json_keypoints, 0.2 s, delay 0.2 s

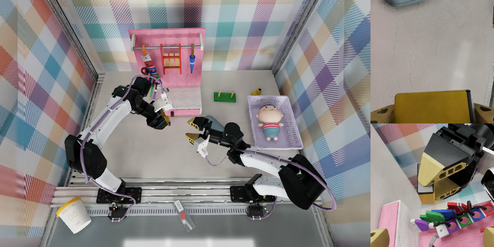R 227 -16 228, 34 94 -2, 32 -10 94, 66. L 277 89 213, -1 -62 -79, -93 -28 24, 48. Camera -161 1 954, 50 0 -87, -1 -100 -1
{"right": {"points": [186.7, -128.7, 229.9, 213.7, -11.7, 186.8, 241.1, -19.9, 268.3]}, "left": {"points": [278.4, 162.4, 307.9, 245.3, 78.9, 221.4, 308.4, 98.1, 205.4]}}

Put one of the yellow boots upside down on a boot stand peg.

{"right": {"points": [186.3, -125.3, 233.6, 214.5, -8.1, 192.6, 239.5, -16.9, 274.0]}, "left": {"points": [258.1, 146.3, 326.1, 236.9, 66.0, 238.8, 258.2, 71.0, 232.0]}}
